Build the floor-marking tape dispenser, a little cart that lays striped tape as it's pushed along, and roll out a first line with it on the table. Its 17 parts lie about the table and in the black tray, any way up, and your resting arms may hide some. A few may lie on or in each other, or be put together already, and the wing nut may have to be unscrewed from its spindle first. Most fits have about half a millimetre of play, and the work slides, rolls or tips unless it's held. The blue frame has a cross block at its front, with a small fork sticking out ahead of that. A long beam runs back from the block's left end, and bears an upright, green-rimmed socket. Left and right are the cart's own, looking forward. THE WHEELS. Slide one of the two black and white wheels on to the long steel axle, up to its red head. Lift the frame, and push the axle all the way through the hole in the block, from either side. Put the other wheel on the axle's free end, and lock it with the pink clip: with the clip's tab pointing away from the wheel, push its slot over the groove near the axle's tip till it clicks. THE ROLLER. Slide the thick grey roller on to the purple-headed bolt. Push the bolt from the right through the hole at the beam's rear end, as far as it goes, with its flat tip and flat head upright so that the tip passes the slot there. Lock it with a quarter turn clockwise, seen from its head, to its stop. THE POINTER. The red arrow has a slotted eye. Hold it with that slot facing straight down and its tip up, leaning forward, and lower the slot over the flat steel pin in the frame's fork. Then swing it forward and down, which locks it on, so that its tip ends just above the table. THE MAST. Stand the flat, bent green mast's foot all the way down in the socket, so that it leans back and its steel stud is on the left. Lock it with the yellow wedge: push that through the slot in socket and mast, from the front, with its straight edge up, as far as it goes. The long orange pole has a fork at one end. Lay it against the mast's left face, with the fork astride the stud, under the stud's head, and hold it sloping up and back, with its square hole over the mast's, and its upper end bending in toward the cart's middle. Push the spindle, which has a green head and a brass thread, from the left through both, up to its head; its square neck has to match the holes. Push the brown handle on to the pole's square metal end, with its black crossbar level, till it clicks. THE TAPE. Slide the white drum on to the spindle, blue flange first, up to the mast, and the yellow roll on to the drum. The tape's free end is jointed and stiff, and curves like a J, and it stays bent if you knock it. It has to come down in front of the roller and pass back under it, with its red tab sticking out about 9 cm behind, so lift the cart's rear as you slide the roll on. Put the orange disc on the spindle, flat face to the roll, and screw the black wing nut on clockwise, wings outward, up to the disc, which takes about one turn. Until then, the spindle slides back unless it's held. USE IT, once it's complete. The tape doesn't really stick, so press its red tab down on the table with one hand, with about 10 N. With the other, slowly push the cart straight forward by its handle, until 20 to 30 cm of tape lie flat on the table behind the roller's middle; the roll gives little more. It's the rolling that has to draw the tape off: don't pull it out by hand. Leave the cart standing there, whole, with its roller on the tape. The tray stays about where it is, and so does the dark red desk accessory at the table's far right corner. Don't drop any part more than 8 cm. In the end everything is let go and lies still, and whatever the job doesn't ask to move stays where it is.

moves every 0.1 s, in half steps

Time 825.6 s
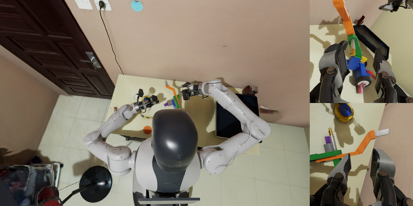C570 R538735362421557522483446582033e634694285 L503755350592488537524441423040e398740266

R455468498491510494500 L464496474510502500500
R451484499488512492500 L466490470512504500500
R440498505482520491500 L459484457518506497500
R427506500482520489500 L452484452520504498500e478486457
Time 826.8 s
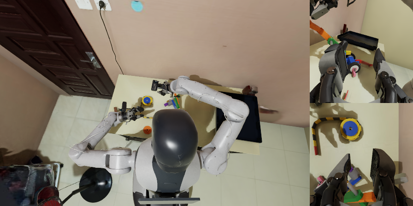C570 R500743364442578524518483597034e601678306 L478744320594470516510479403045e387728248

R447554498484514493508 L489486443522506498526
R455562498486512492520 L508484446520508496540
R459568498488510492516 L521484449520508498530
R469572498491510494523 L526482454520506496540
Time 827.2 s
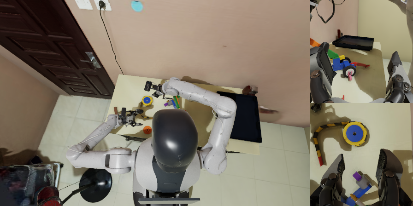C570 R492754364447582522526491596057e590682311 L480741309594466506505494400094e386724246

R475576497491508496515 L525484459516504497532
R477576496491506496522 L514492477508502498520e495486505
R479576498491506496515 L505498493502502500506e496486509
R479574498493506495522
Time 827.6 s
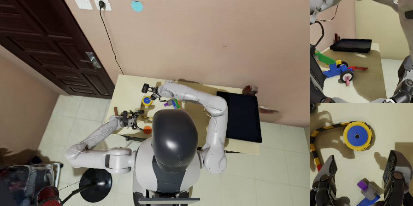C570 R487768364450584520531495595083e583689315 L483739305594465503503500400120e386723246

R479576498493508495514
R479570498493506497521 L496500503
R483560497493504497515 L496502503
R487548498495504497509
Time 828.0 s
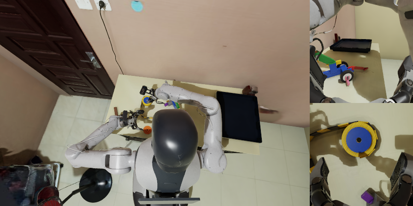C570 R484780364452586519534498594105e577695316 L483739305594465503503500400120e385723247

R493528497
R495524497498502498514
R496524501498504498514
R494526499498502498509 Le498490509
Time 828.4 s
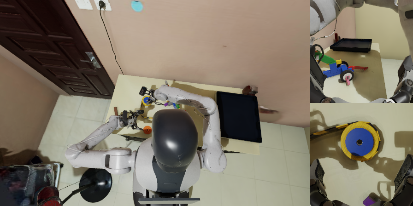C570 R482785364453586519537500593119e574699317 L483739305594465503503500400120e385722247

R494520499 Le498488509
R496516499498502498500
R498514498
R500514498
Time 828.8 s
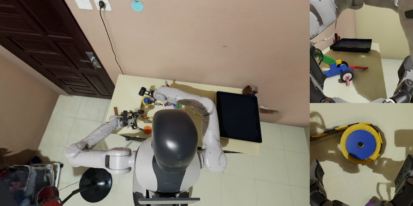C570 R481788364453586518537501593120e573701317 L483739305594465503503500400120e385721248

R500514498
R498514500
R498512500498502498500
R500508500
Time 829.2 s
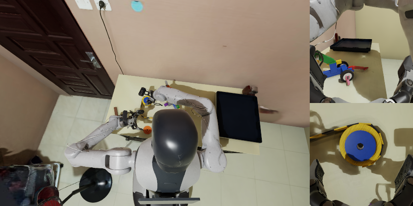C570 R480790364453587518538501592120e572702317 L483739305594465503503500400120e385721248

R502504498
hold
hold
hold
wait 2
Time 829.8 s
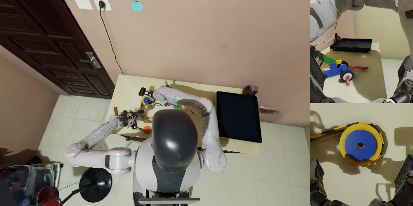C570 R481790364454587518538501592120e571703317 L483739305594465503503500400120e385721248

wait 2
R494526501500500502500
R490544502501502504500
R492546500
R492536502498502502500
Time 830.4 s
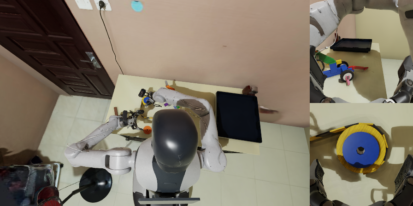C570 R479797364453586518539502592120e570707317 L483739305594465503503500400120e385721248

R493530503
R494530501
R496520501
R496516501
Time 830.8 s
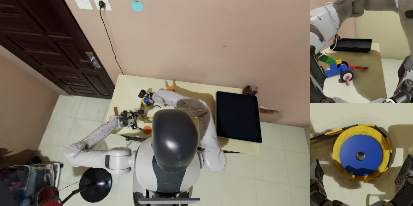C570 R478801365452586518540503592120e568710317 L483739305594465503503500400120e385721248

R496514503
R496514501
R496512503
R496512503
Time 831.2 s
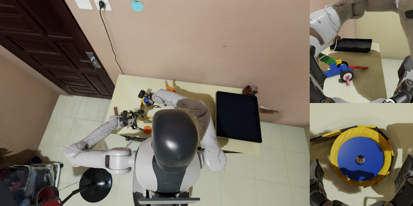C570 R477804365452586518540503592120e566712316 L483739305594465503503500400120e385721248

R498512502
R498510500
R498506500500500502460
R498502500500500502460
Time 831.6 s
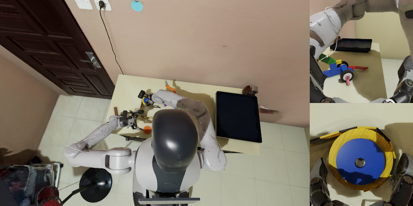C570 R477805365452586518540503592104e566713316 L483739305594465503503500400120e385721248

R500502502500500500460
R502502502500500500460
R502502502500500500460
R502502502500500500460
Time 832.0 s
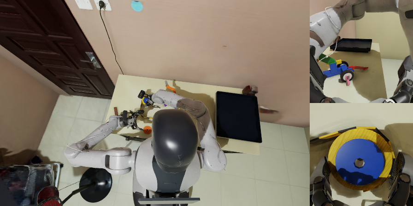C570 R477805365452586518540503592100e566713316 L483739305594465503503500400120e385721248

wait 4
R502472502
R502442502
R499442506
R510440500505498503490 L500514520
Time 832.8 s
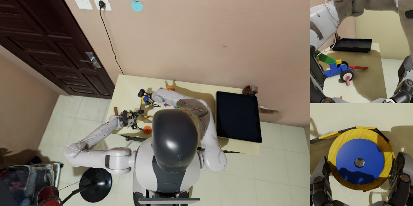C570 R477798364452586518539503592100e569708317 L482740306594465503503499400120e386722248

R524438485505494503490 L500528541
R519442492505496505490 L501524536
R525446491507494507490 L502520532
R534444477507492507490 L502524532e514522528
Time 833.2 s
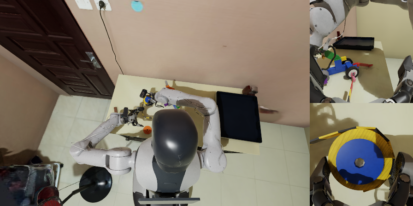C570 R482789360448584518535502594100e578701317 L482745313594465503503499400120e388729252

R542438474509490506490 L501526536e515522534
R526456487507494505490 L503516524
R528456486507494505490 L503516524
R534448477507492507490 L502522530
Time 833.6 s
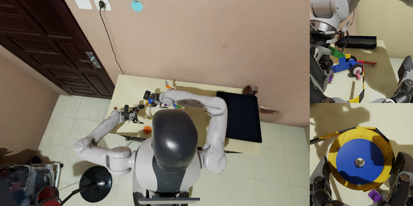C570 R489780355445581518529499596100e588695315 L482749319594465503503500400120e391732256

R542438474508492509490 L501526536
R526458487505494505490 L503516524e509506527
R526458487507494505490 L502506508e499490518
R534448477509492506490
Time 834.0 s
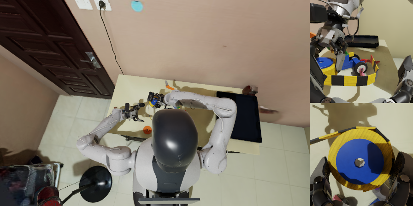C570 R495772351441578518524496597100e598690311 L482752323594465503503500400120e393734261

R541438472510490508490
R526458487505494505490e546490477
R524458485507492507490e546494475
R529448472510488510490
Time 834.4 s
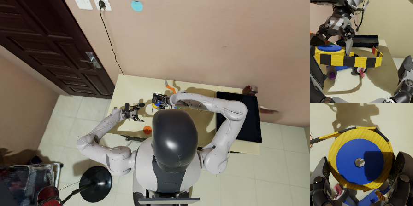C570 R501764346436575518518492598100e609687306 L482752323594465503503500400120e392733261

R537440469512486512490 Le496486511
R535438469517482515490 Le496484513
R532436465520476519490
R521458480512486512490
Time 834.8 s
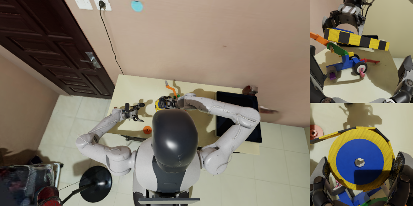C570 R507754339427566515505483598100e621687297 L482752323594465503503500400120e392732262

R517462484512486512490
R515456473518476517490
R517452470520474521490
R515456471520476519490
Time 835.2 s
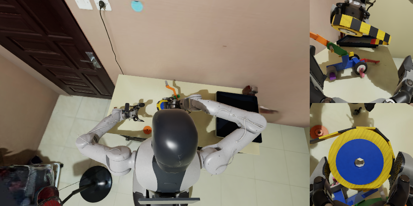C570 R510746333418556509491471595100e629689290 L482752323594465503503500400120e392731262

R513458471520476519490 Le498488509
R511460471520474521490 Le498486511
R509464474518474521490
R507466474518474519490
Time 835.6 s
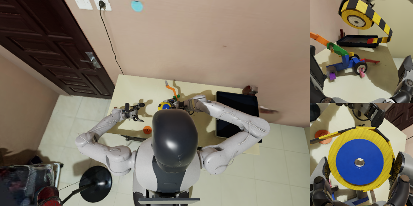C570 R512739326410544499477455587100e634693285 L482752323594465503503500400120e392730264

R506468477520474519490
R504468477520474519490
R502474477518474519490
R498476478518474519490
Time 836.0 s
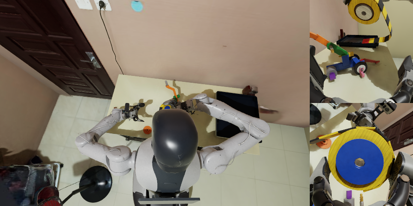C570 R513734321407534488469442575100e635696284 L482752323594465503503500400120e392730264

R492482481520474519490
R488486482520474519490
R481496485518474519490 Le498490509
R473504489518472517490 Le498488509
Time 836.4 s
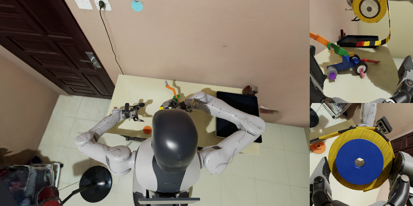C570 R511732318407523472465426557100e631698290 L482752323594465503503500400120e392729264

R458518496517474515490
R449528502517476515490
R444538507515478513490
R443542511512482512490
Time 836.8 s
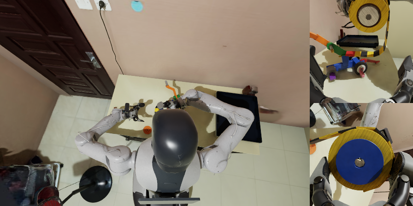C570 R501738319410518460465416542100e620701301 L482752323594465503503500400120e391729265

R447540510510484508490
R456534506505486507490
R463524507505490507490
R478512502503494504490
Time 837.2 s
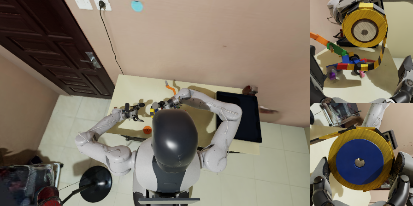C570 R494745321413516454466413536100e610705308 L482752323594465503503500400120e391728265

R482508501503494504490
R482508503505494505490
R480510504505496503490 Le500490508
R484506503503496504490 Le500490508
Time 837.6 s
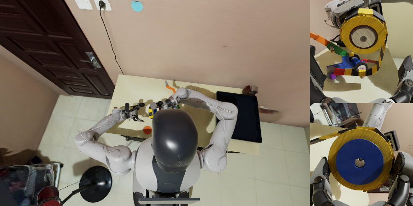C570 R491748321414516452466412533100e606707310 L482752323594465503503500400120e391728265

R486504503
R488504502502496502490
R490502500
R490500500503496504490
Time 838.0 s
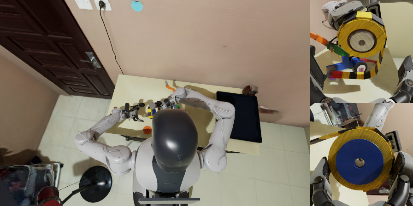C570 R489749322415515450466411531100e603708312 L482752323594465503503500400120e391727266

R490502500
R492500502
R494498501
R496494501
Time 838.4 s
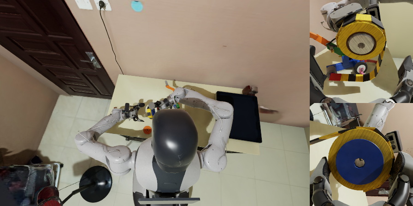C570 R488750322415515450467411530100e602709312 L482752323594465503503500400120e391727266

R498494498
R498494498
R498494498
R498494498
R498494498
R498494498
R500496500
R500496500
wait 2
L520496500
L537492501502502500500
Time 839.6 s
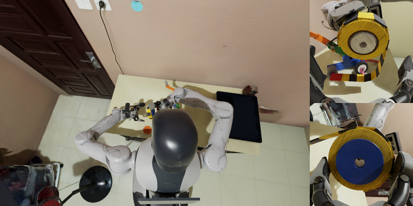C570 R488750322415514449467411530100e602709312 L484752323594466503503500400120e392728266

L538488497
L532488498
L528490497
L526488497
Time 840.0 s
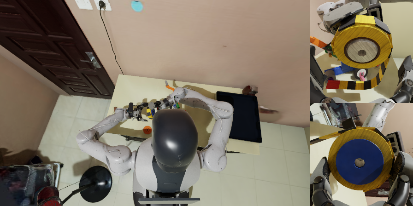C570 R488749322415514450467410530100e602709312 L490750323594465502503500400120e393729268

L516492497
L514492497
L516494499
L518492499
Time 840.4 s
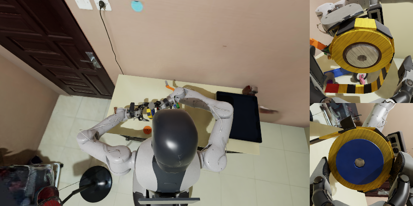C570 R488749322415514449467410530100e602709312 L492749323594465502502500400120e393729268

L518492499
L516492497e502492512
L512494498500502500460e502492512
L506496497500502500460
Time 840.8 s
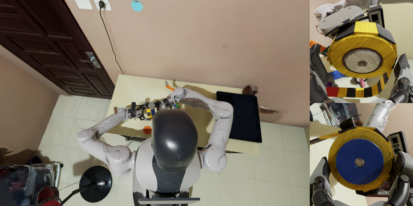C570 R488749322415514450467410530100e602709312 L494748323594465502502500400105e393728270

L504498497500502500460
L504498497502502500460
L504498497502500500460
L504498499500500500460
